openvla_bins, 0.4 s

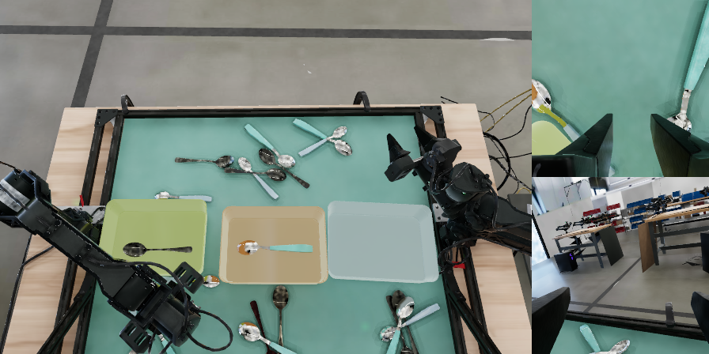R 320 -97 938, -43 -82 38, 88 -28 39, 80. L -201 294 887, 9 46 88, -63 72 -31, 25. Camera 1016, -2 -42 -91

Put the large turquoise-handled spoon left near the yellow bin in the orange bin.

128 128 128 128 128 128 255 118 177 117 126 149 166 82
